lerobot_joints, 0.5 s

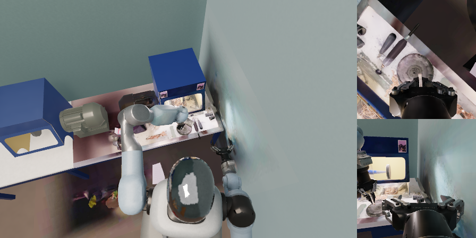R joints -97 77 33 129 10 -13 -3, 423 -210 190, 96 15 -24, 16 -99 2, 104. L joints -43 -80 108 -78 -41 20 37, 539 42 54, 15 -4 -99, -87 48 -15, 10. Camera -44 30 1357, 45 3 -89, 7 -100 0
{"right_j1.pos": -96.9, "right_j2.pos": 77.4, "right_j3.pos": 33.3, "right_j4.pos": 129.1, "right_j5.pos": 10.0, "right_j6.pos": -13.0, "right_j7.pos": -2.8, "right_grip.pos": 100, "left_j1.pos": -43.2, "left_j2.pos": -79.7, "left_j3.pos": 108.1, "left_j4.pos": -78.1, "left_j5.pos": -41.1, "left_j6.pos": 20.5, "left_j7.pos": 36.7, "left_grip.pos": 9}

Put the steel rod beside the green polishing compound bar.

{"right_j1.pos": -96.9, "right_j2.pos": 77.4, "right_j3.pos": 33.3, "right_j4.pos": 129.1, "right_j5.pos": 10.0, "right_j6.pos": -13.0, "right_j7.pos": -2.8, "right_grip.pos": 100, "left_j1.pos": -45.0, "left_j2.pos": -75.1, "left_j3.pos": 111.0, "left_j4.pos": -80.7, "left_j5.pos": -24.6, "left_j6.pos": 3.0, "left_j7.pos": 42.4, "left_grip.pos": 0}
